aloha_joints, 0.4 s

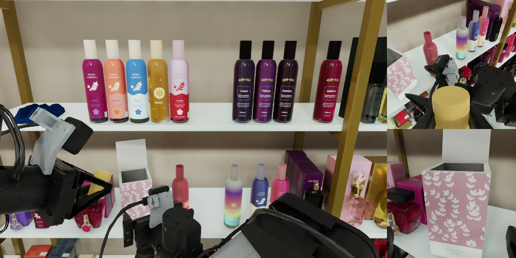R joints 44 113 57 59 13 0, 418 107 108, 85 52 5, 52 -86 -2, 97. L joints -5 50 73 -49 32 14, 239 141 284, 72 -59 -37, -63 -77 0, 25. Camera -124 -7 498, 95 -1 -32, -1 -100 0
[-0.080, 0.873, 1.272, -0.855, 0.559, 0.251, 0.26, 0.776, 1.978, 0.997, 1.030, 0.232, 0.008, 0.99]

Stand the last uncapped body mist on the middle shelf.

[-0.080, 0.873, 1.271, -0.855, 0.559, 0.251, 0.00, 0.873, 2.090, 1.193, 0.878, 0.544, 0.008, 1.00]
